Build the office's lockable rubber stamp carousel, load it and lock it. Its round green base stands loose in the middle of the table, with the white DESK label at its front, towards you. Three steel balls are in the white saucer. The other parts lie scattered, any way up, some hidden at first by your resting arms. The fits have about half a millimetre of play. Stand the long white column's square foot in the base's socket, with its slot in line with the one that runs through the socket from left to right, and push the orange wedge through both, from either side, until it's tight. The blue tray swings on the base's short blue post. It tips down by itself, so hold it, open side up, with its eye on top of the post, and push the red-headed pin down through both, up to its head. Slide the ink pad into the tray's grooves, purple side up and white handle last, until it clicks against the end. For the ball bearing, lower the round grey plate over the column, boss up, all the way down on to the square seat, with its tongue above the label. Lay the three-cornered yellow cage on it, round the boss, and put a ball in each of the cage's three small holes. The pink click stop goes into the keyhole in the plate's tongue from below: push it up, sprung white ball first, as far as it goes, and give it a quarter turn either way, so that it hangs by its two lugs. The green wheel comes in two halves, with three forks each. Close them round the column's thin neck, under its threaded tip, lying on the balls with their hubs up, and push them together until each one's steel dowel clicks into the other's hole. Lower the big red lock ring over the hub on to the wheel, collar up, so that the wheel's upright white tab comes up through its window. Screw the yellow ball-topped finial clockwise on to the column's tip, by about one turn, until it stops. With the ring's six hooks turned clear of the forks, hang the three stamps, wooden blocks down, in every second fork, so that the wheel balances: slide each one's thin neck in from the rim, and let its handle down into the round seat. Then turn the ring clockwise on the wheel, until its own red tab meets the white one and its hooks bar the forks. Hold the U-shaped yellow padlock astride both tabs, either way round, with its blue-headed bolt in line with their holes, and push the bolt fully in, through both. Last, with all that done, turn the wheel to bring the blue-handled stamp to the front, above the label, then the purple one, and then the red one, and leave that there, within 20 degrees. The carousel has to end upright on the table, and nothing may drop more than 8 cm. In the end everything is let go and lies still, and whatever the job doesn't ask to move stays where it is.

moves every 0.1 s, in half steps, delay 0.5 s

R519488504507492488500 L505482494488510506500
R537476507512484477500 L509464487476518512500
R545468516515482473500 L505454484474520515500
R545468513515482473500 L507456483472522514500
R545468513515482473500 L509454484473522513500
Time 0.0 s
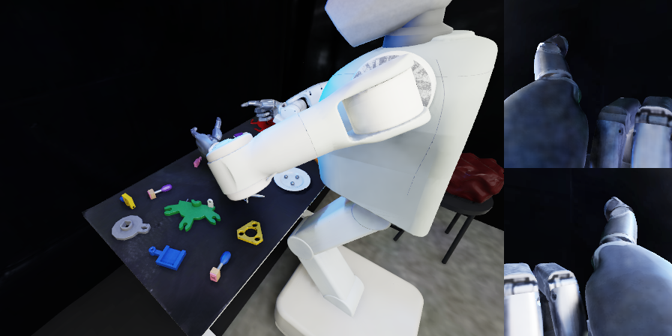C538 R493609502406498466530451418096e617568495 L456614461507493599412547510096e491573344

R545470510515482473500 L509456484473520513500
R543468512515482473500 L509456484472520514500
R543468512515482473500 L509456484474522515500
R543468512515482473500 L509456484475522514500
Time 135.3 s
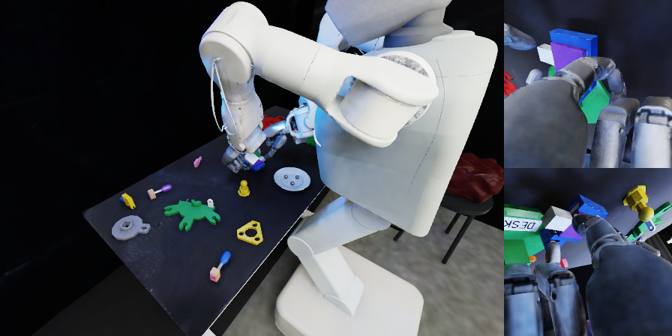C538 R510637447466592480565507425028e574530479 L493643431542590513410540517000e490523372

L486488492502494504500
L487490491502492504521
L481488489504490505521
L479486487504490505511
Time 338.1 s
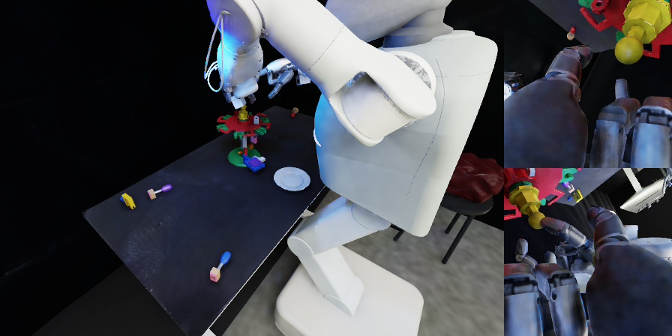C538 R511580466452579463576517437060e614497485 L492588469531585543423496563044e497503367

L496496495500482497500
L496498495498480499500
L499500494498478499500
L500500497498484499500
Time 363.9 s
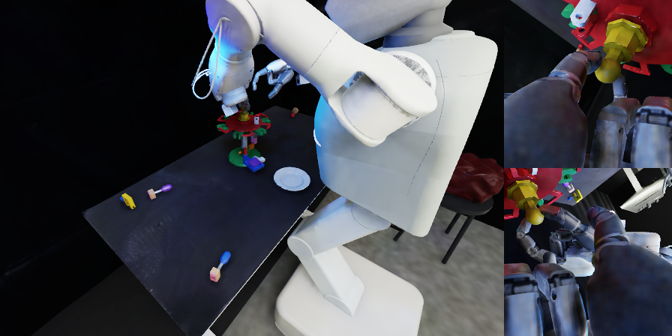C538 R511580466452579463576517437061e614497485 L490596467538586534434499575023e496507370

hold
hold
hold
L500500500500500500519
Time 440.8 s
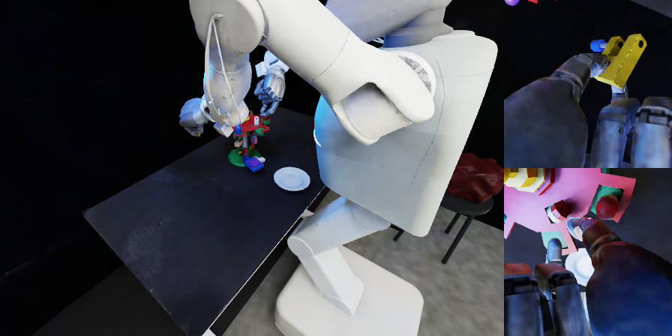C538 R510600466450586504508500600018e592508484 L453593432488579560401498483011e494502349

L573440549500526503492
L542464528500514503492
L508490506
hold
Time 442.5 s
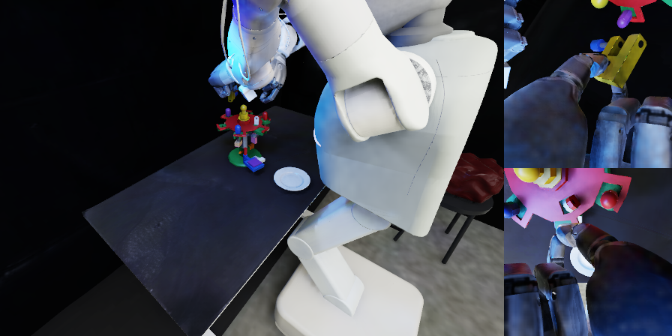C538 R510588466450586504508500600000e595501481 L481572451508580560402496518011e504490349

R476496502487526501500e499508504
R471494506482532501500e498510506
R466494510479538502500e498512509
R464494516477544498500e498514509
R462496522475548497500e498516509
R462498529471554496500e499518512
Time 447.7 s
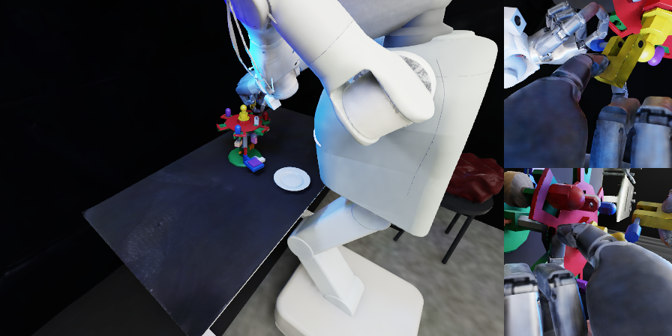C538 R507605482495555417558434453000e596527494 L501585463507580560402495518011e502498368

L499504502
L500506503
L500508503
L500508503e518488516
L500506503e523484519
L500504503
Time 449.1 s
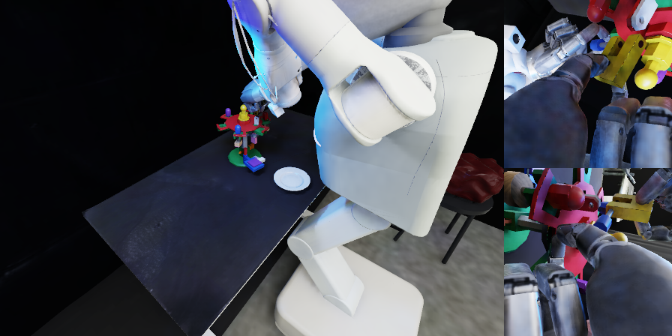C538 R507605482495555417558434453000e596527494 L504591465507580560402496518011e504500376

Le511492505
hold
hold
hold
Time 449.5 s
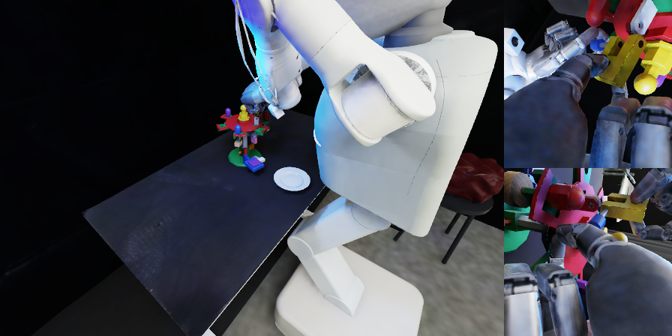C538 R507605482495555417558434453000e596527494 L504592465508579560402496518011e505500378

hold
hold
L498504499500498500492
L498506499502496501492
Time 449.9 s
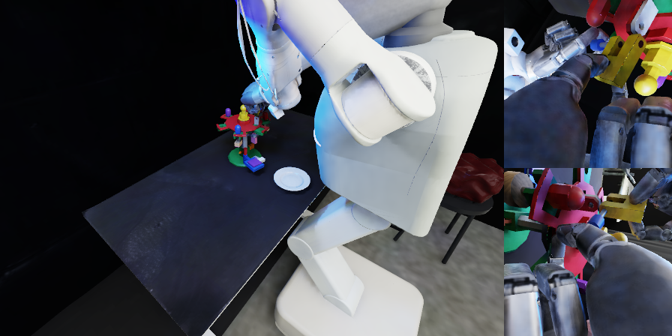C538 R507605482495555417558434453000e596527494 L504592465508579560402496518011e506499379

L500508497503494502492
L500508497505494504492
L501508498506496505492e611458572
L503506500505498506492e592472560
L500506500504498505492e556488539
L502506501
L500506500
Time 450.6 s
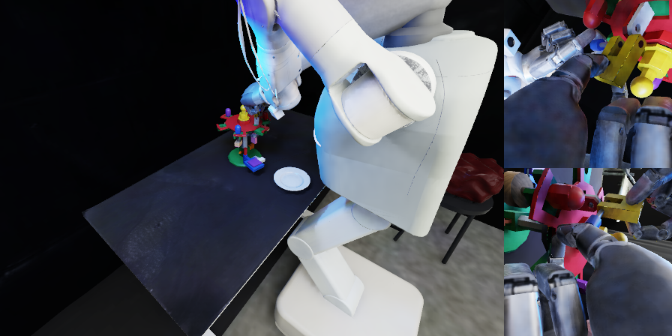C538 R507605482495555417558434453000e596527494 L503594465508580560401497516011e508499380

L500506500
L500508500
L500508500
L500508500
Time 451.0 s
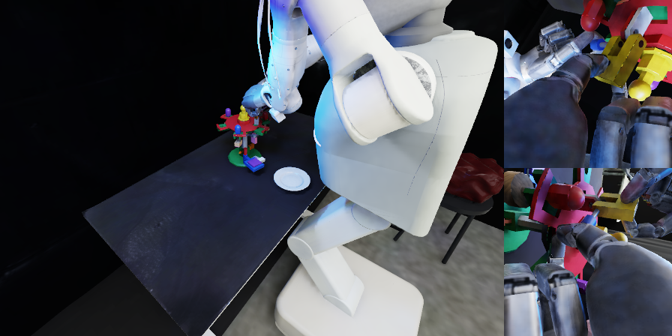C538 R507605482495555417558434453000e596527494 L504595465505578562401495514011e521494389

L500506500
hold
hold
hold
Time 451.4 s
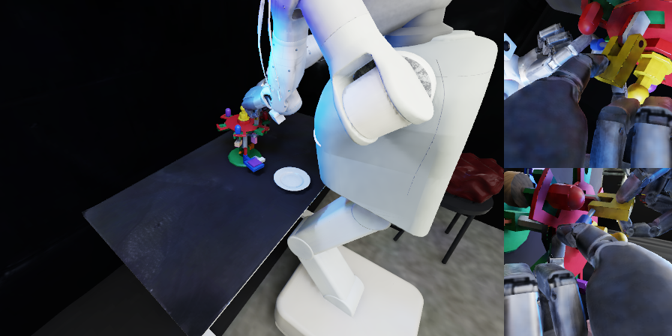C538 R507605482495555417558434453000e596527494 L504596465505578562401495514011e521495390

hold
hold
hold
hold
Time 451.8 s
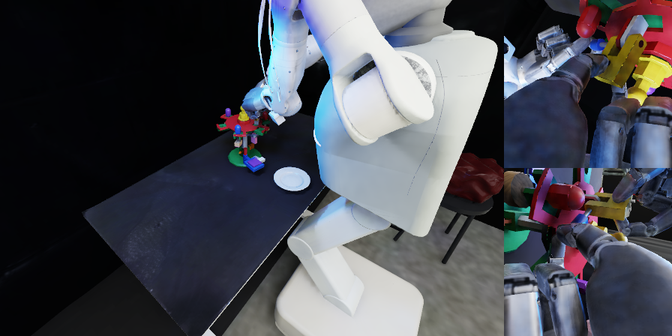C538 R507605482495555417558434453000e596527494 L504597465505578562401495514011e522496391

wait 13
L498502499500502497492
L497504500499502492492
L496504502497500490492
L496504502497500490492
L497502500e479504487
Le483504490
hold
hold
hold
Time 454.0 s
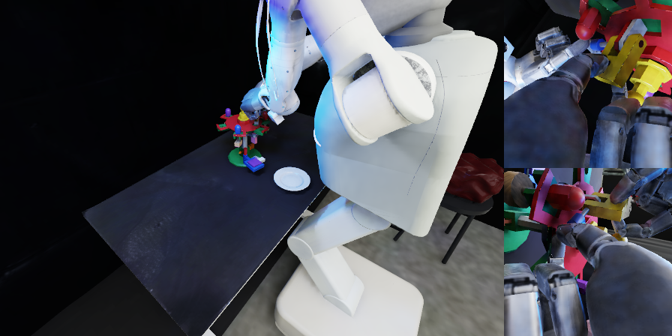C538 R507605482495555417558434453000e596527494 L503598465510579561401501515011e521496390

R500500497501498498500
R498498496
R498498493 L498500499500498497492
R498500496
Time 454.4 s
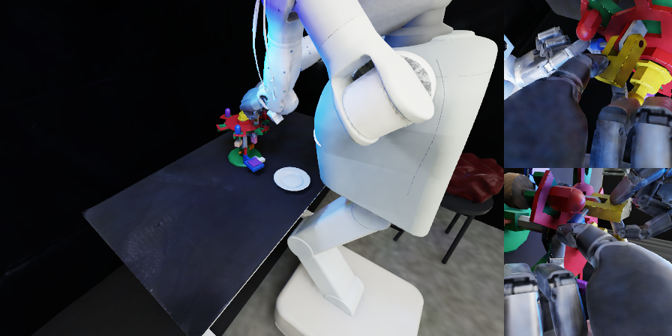C538 R507605482495555417558434453000e596527494 L503598465511579561401502515011e519496389

R496500495503498500500 L497500500e484504491
R495498494 Le481504489
R495498494502498497500 L497498500
R498500496
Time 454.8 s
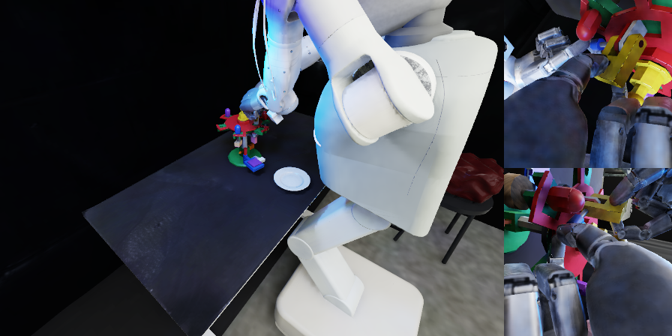C538 R506605482496555417558434453000e596527493 L503598465511579561401503515011e518496389

R499500494
R498500493
R498500493
R498500493 Le483506490
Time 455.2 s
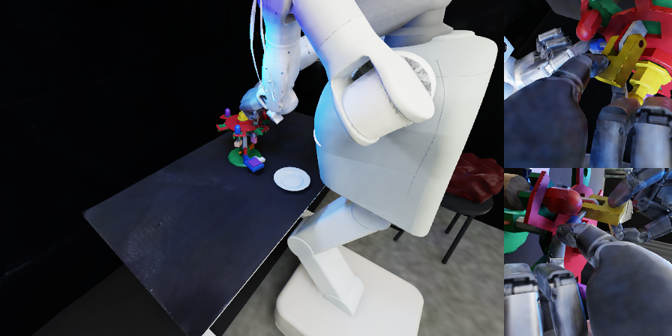C538 R506605481497556417558434453000e595526493 L503598465511579561401503514011e517497387

R498498493 Le483506490
R498498493
R498500493
R498500493
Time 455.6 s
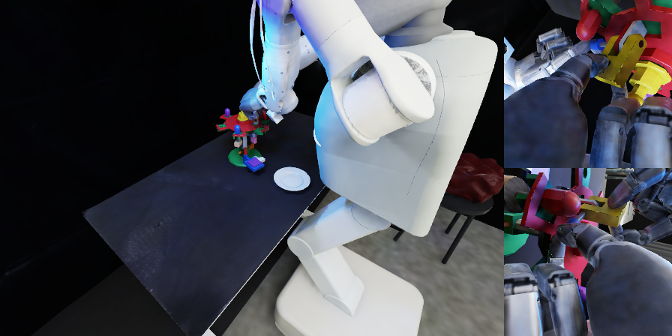C538 R505605480498557418558433453000e595526493 L503598465511579561401503514011e516497387

R499500492
R499500492
R497498490
R497498490 Le486504492
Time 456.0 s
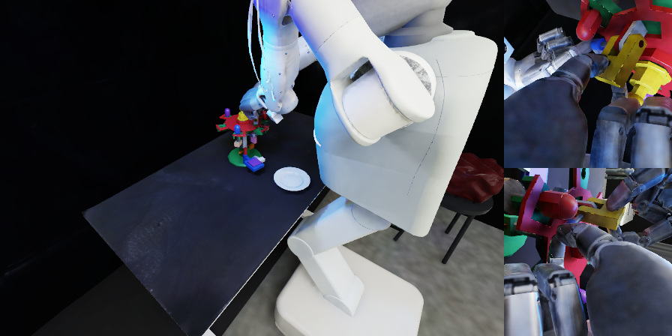C538 R505605479498557418558434452000e595526492 L502598465512579561401504514011e515497386

R498498489 Le484506491
R497498488
R500500500500500500500 L500500500
R500500500
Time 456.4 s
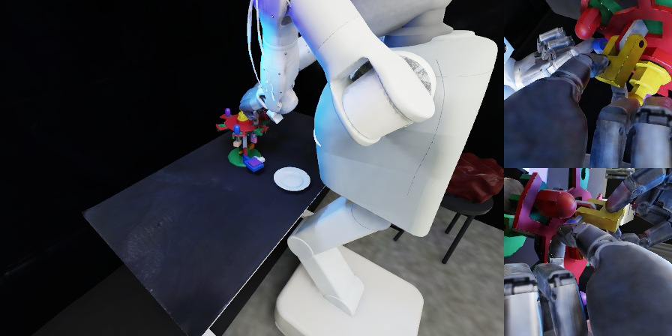C538 R505605478497557418557434452000e595525492 L502598465511579561401504514011e514497386

hold
hold
hold
R501500498 L502500501500500503492
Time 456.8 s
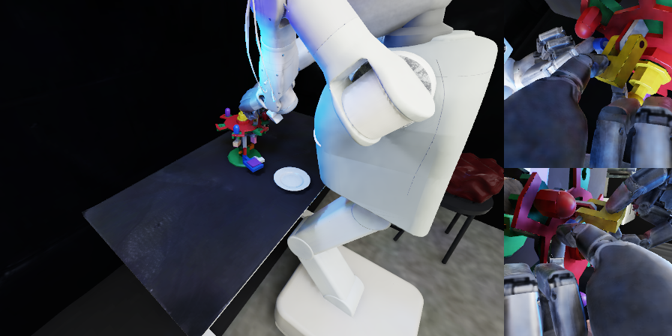C538 R505605477497558418557434451000e594525492 L502598465511579561401503514011e512498385

R503500502 L503500500501500506492
R503500502
R505500504 L503500500500500503492
R505500506 L504500501501500506492
R504500505
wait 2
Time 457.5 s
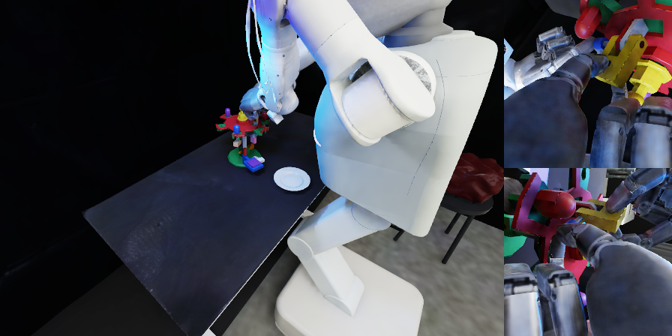C538 R505605477497557418557434452000e595525492 L502598465510579561401501514011e513498386

hold
hold
hold
hold
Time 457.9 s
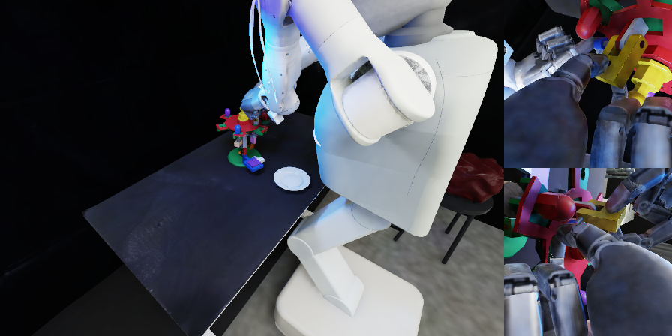C538 R505605478497557418557434452000e595525493 L503598465508579561401500514011e515498387

hold
R497500500
R497500500499500502500
R497502498
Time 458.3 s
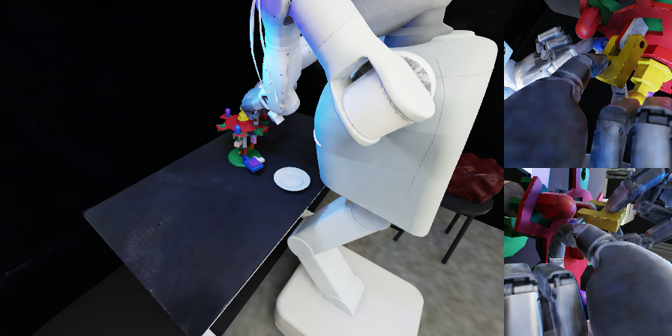C538 R506605478497557418557434452000e595525493 L503598465508579561401499514011e515498387

R495502496
R496500495
R496498495
R496498495
R496500492
R496500492
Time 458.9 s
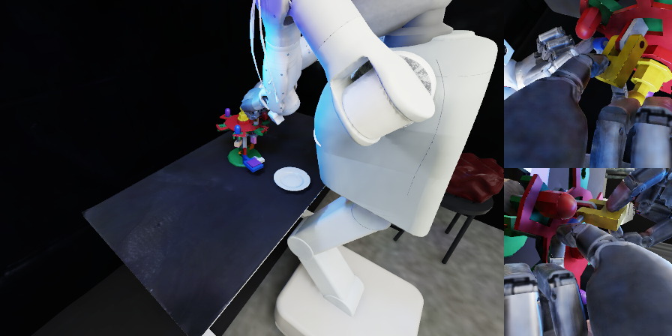C538 R505605478497557418558434452000e595526493 L503598465508579561401499514011e516498388

R498500493
R498500493
R496498492
R498498493
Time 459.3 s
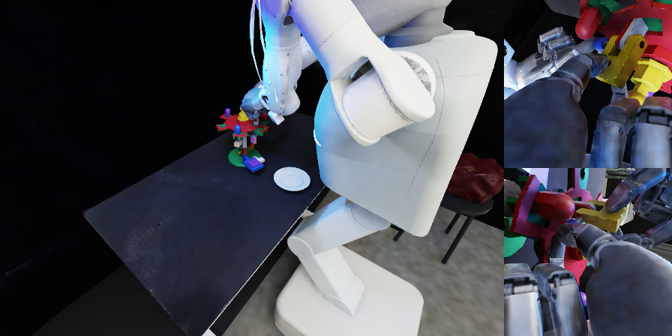C538 R505605477497557418558434452000e595525492 L503598465508579561401499514011e516498388

R498500493
R496500492
R496500495
R496500495
